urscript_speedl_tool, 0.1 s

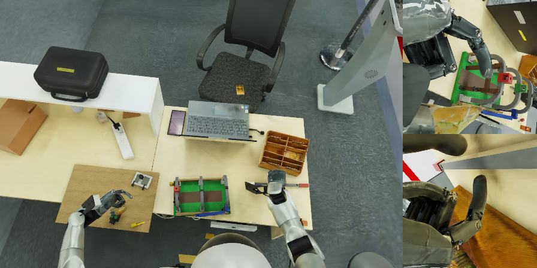R 375 1305 393, 38 93 -1, 3 0 100, 25, tips 27 110 125, 18 141 135, 2 107 74, -19 110 78, -39 109 74. L -281 1081 246, 95 0 -31, -30 -17 -94, 35, tips 55 -109 117, 59 -151 129, 28 -105 68, 7 -114 72, -12 -119 68. Camera 1320, 1 89 46, 100 -1 0

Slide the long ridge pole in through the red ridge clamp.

speedl(in_tool([-0.009, 0.004, -0.006, -0.01, -0.02, 0.00]), a=5) # right
rq_move(255) # right
set_thumb([0.000, 0.000, 0.000]) # right
set_index([0.000, 0.000, 0.000]) # right
set_middle([0.000, 0.000, 0.000]) # right
set_ring([0.000, 0.000, 0.000]) # right
set_little([0.000, 0.000, 0.000]) # right
speedl(in_tool([0.000, 0.000, 0.000, 0.00, 0.00, 0.00]), a=5) # left
rq_move(149) # left
set_thumb([0.000, 0.000, 0.000]) # left
set_index([0.000, 0.000, 0.000]) # left
set_middle([0.000, 0.000, 0.000]) # left
set_ring([0.000, 0.000, 0.000]) # left
set_little([0.000, 0.000, 0.000]) # left
